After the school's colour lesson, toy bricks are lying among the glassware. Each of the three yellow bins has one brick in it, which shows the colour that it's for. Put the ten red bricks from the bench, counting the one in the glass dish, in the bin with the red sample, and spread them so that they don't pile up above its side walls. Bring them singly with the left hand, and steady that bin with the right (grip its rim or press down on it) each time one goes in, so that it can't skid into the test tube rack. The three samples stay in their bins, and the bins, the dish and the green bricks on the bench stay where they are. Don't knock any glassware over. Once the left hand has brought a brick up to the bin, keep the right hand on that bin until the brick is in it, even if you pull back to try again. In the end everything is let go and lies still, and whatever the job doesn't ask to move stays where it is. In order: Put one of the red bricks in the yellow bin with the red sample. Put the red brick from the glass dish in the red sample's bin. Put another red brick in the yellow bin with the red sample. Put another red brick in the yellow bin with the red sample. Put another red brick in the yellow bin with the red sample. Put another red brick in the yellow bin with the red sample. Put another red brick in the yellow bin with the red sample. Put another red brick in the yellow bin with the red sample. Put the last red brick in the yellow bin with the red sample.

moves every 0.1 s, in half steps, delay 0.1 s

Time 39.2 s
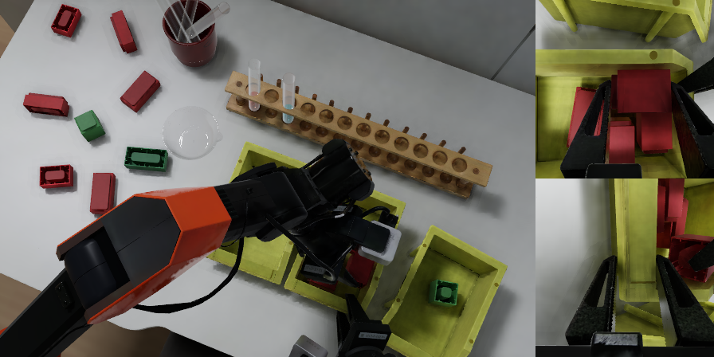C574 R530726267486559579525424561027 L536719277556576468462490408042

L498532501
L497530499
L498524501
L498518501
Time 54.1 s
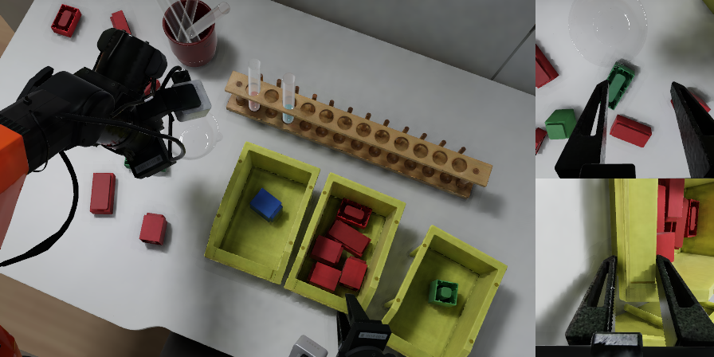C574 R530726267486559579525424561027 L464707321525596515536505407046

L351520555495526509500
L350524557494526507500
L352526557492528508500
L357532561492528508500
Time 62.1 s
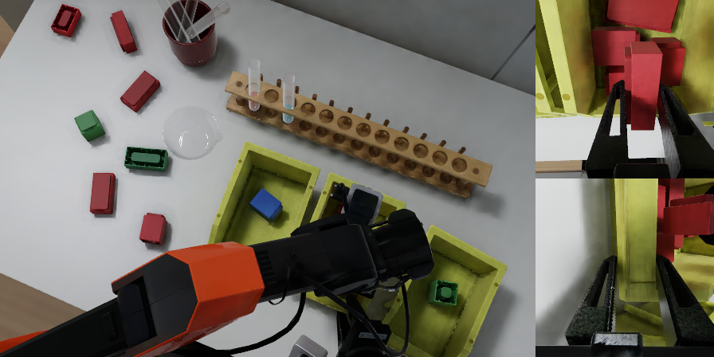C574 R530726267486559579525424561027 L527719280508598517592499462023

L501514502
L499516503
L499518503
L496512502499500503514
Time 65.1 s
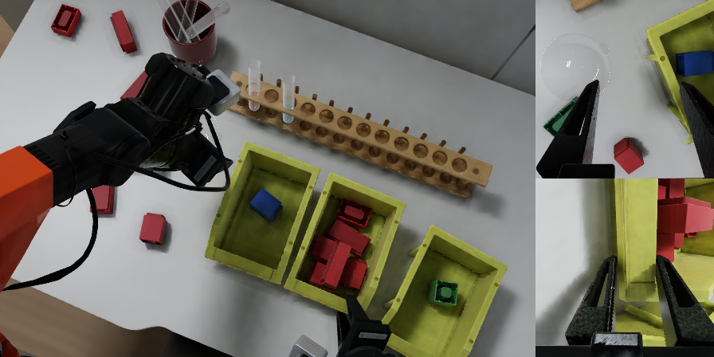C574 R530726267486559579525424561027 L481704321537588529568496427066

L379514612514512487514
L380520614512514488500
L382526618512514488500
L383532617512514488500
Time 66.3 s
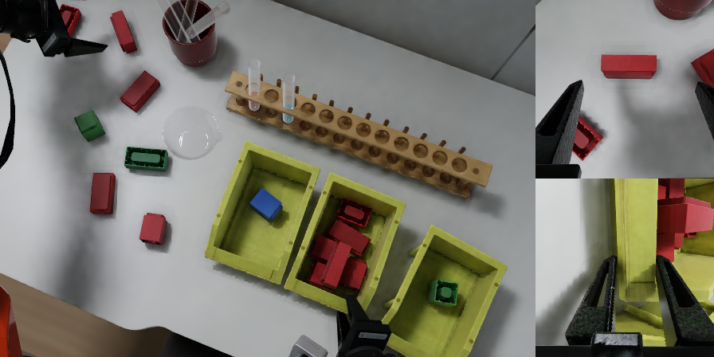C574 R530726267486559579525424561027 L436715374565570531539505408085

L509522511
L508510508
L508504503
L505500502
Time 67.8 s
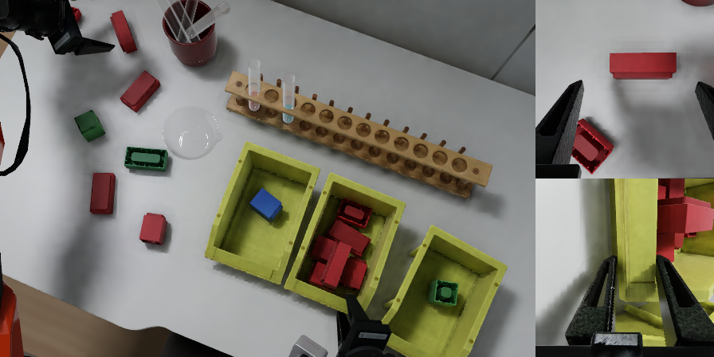C574 R530726267486559579525424561027 L438721377558576531537510408085

L516528506
L512546508
L514546507
L514544502
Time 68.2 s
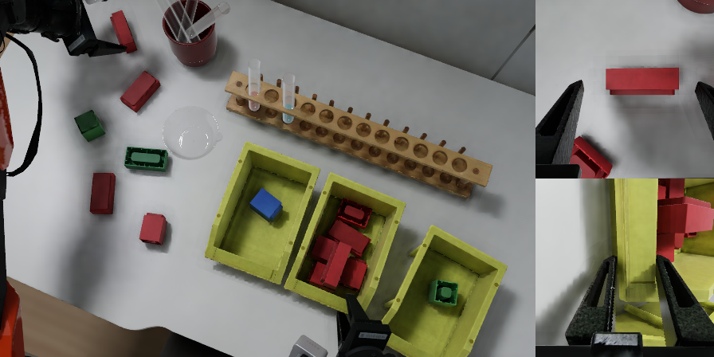C574 R530726267486559579525424561027 L442725378557576532537511408085

L510530502
L505522502
L501512502500500500465
L501506502500500500465
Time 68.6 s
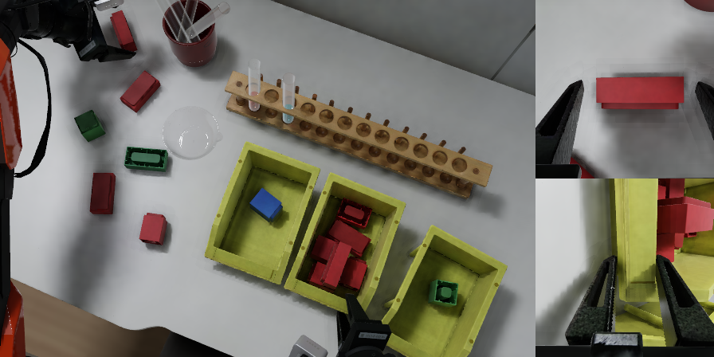C574 R530726267486559579525424561027 L444730379557576531536511407080

L498504501500500500478
L498504501500500500488
L498502501500500500488
L497504499498498501488
L497504499
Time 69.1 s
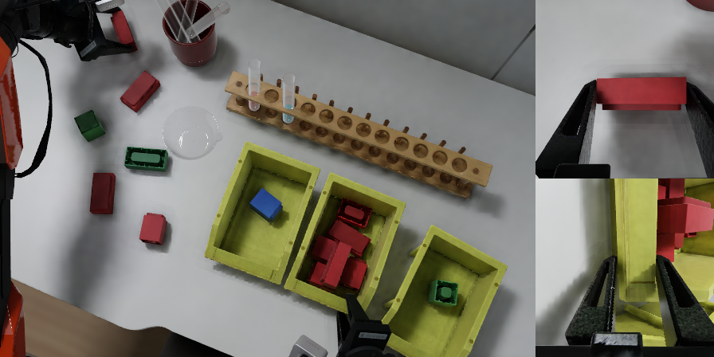C574 R530726267486559579525424561027 L444731379557576531536511407064

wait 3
L496478500503500501490
L492456501
L483410492508502499490
L475370489514504498490
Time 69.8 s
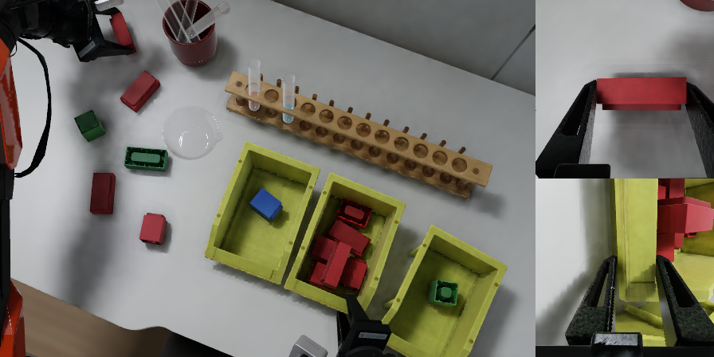C574 R530726267486559579525424561027 L443728377557577530536509407064

L472360447515512500490
L478368411513518501490
L510398375506522499490
L538416367506524499490
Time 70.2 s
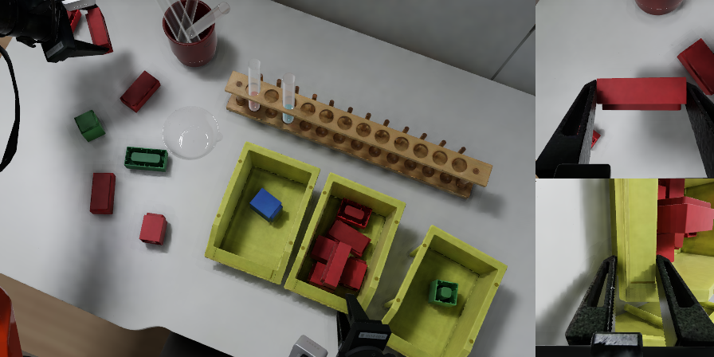C574 R530726267486559579525424561027 L439710365559576528528514405064

L567438365504524500490
L587450365504526498490
L601464368504528498490
L605472372502528499490
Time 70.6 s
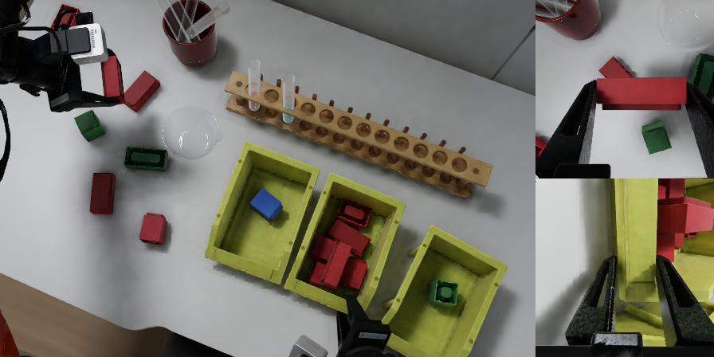C574 R530726267486559579525424561027 L451703341563576518513512402064

L614478377502526499490
L618484382502528499490
L623490382502530499490
L626496385502530499490
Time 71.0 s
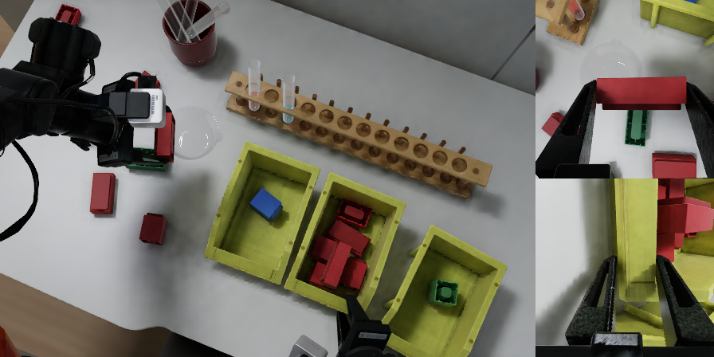C574 R530726267486559579525424561027 L471702319564576507498510401064

L630500388502530499490
L631502390501532497490
L633502395501532497490
L635504399501530497490
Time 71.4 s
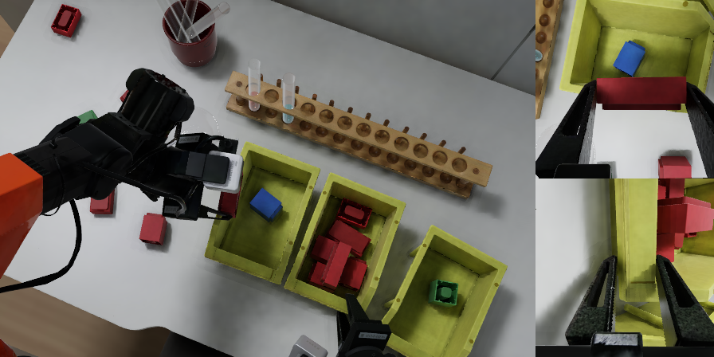C574 R530726267486559579525424561027 L494703299564577496481510402064

L622506415501528497490
L607510426501524497490
L582512448500518500490
L564514463500514500490
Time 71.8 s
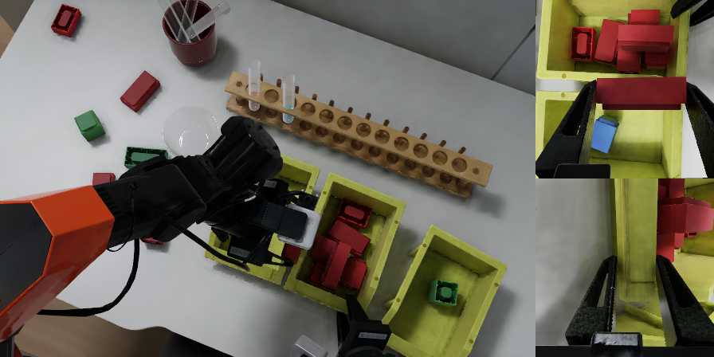C574 R530726267486559579525424561027 L515704285563576486467511406064

L540510482500508500490
L521508493
L510502498
L504498500
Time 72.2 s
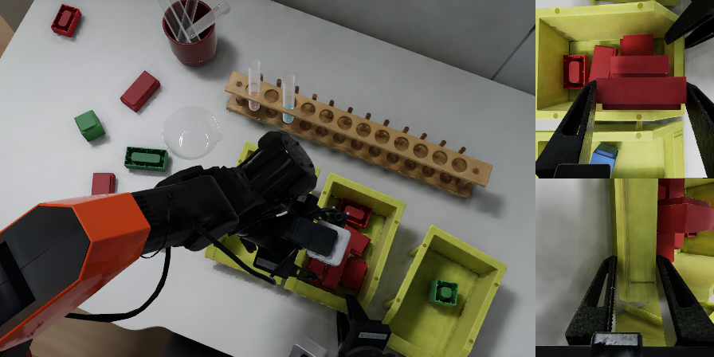C574 R530726267486559579525424561027 L522707281562577483463510408064

L504496500
L504494500
L504494500
L503494501
L502496499
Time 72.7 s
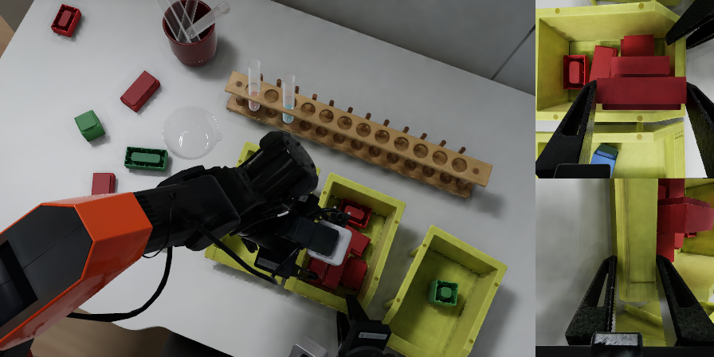C574 R530726267486559579525424561027 L522707282562577483463510408064

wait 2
L500510500
L499520498
L499536498
L497544497
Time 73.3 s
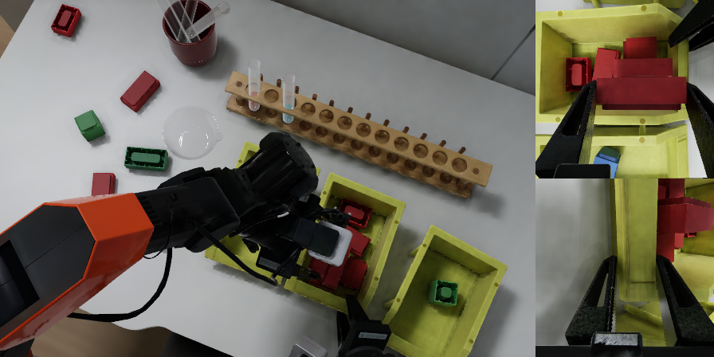C574 R530726267486559579525424561027 L523708282563576484463512408064

L497542497
L496536500
L496528502
L496524502
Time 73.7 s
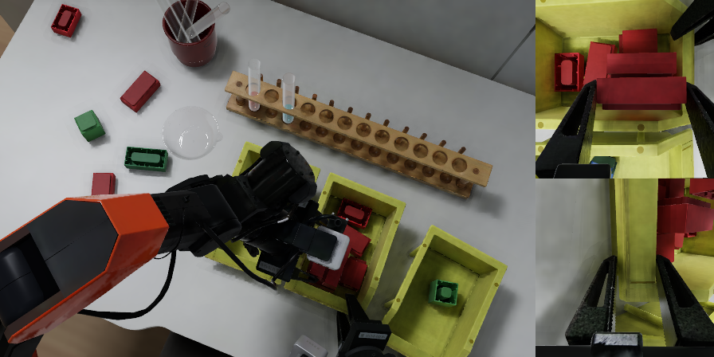C574 R530726267486559579525424561027 L523714282563576484463511408064

L496522502
L496518500
L497518499
L500518500
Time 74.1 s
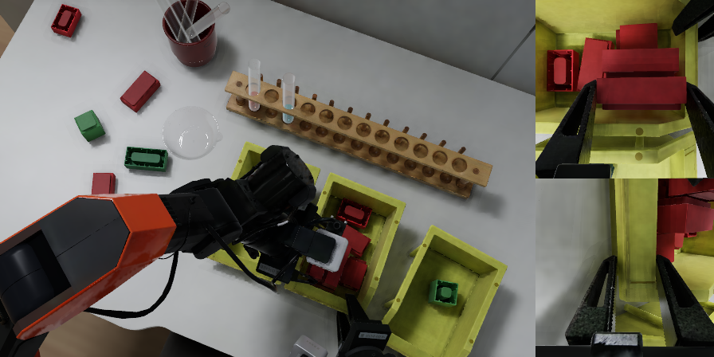C574 R530726267486559579525424561027 L522717281563576484463511408064

L500518500
L497512499498500501514
L497508499498500501507
hold
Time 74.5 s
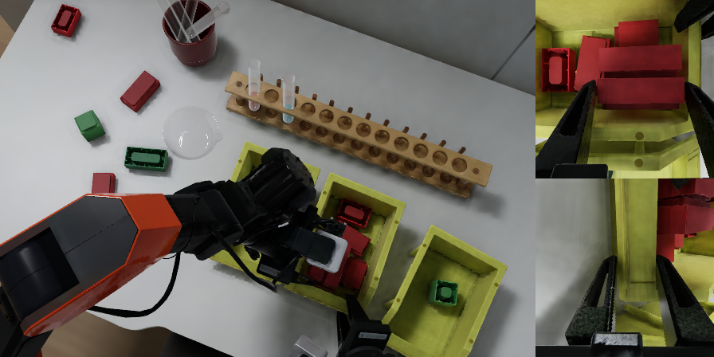C574 R530726267486559579525424561027 L523719281563576484463511408069

hold
hold
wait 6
L501480502502500499500
L503460501503500497500
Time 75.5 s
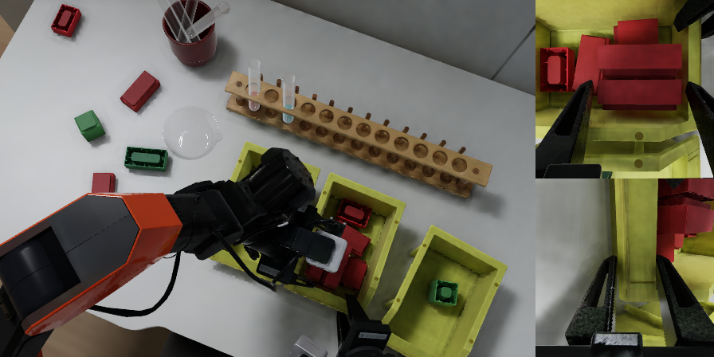C574 R530726267486559579525424561027 L522720281562576483463510408070

L502428504
L502402504505500496500
L450418516506494504500
L398446527505488511500
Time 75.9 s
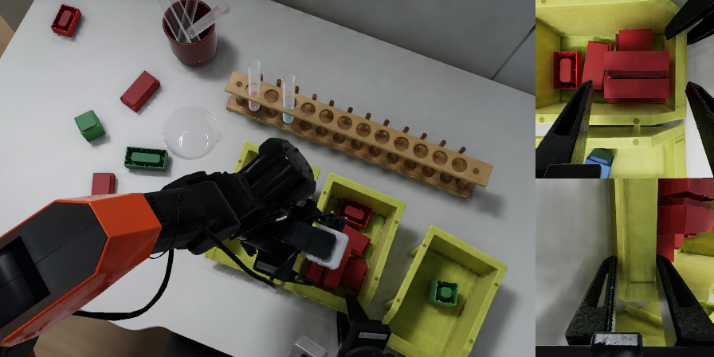C574 R530726267486559579525424561027 L521709281562577483463510408070

L361482533502482519494
L358498534500482520494
L360508534501482522500
L360514534501482522500
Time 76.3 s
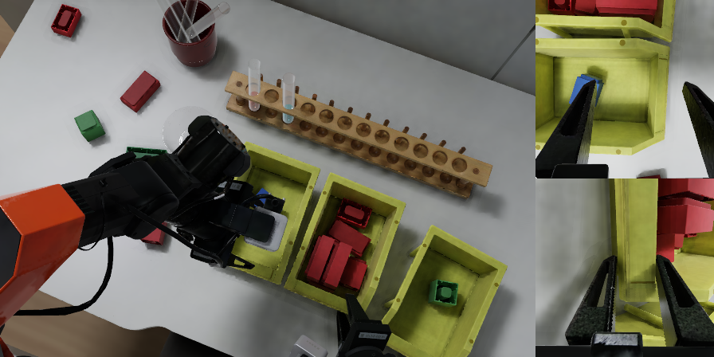C574 R530726267486559579525424561027 L497707286553584489469506405065

L363518532501482522500
L365522531499480522500
L381524528497482519500
L397524524498484516500
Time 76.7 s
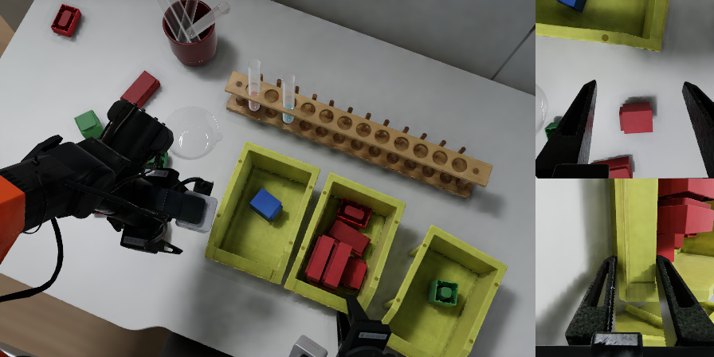C574 R530726267486559579525424561027 L472712292541591493478502402065

L423524519499488513500
L442524512500492509500
L468520507500496504500
L484516503500496504500
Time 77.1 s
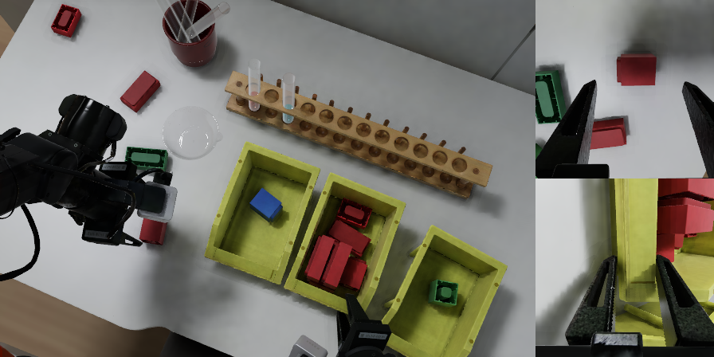C574 R530726267486559579525424561027 L459716295535593495484501401065

L495508502
L498504501
hold
hold
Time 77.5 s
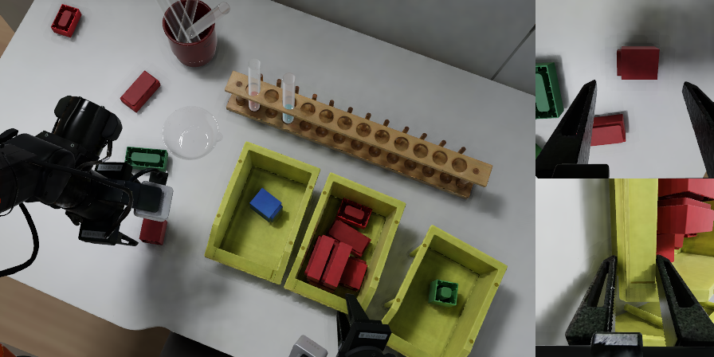C574 R530726267486559579525424561027 L457717296534594495485500401065

hold
L503518497
L508534494498502501500
L511548491
L512552493
L508548494
